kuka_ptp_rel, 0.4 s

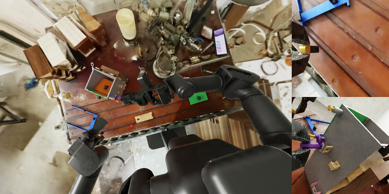R joints -55 -17 78 -108 -107 20 -29, 315 278 138, 14 88 -45, 59 -44 -67, 14. L joints 85 61 55 -148 -28 75 -83, 115 512 51, -19 21 -96, -76 -65 1, 20. Camera 288 136 700, 1 1 -100, -25 -97 -1

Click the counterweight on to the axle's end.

R: GRIP(0.0)
L: PTP_REL {A1 5.62, A2 -8.17, A3 10.81, A4 2.11, A5 -7.00, A6 -24.65, A7 6.80}
L: GRIP(0.0)
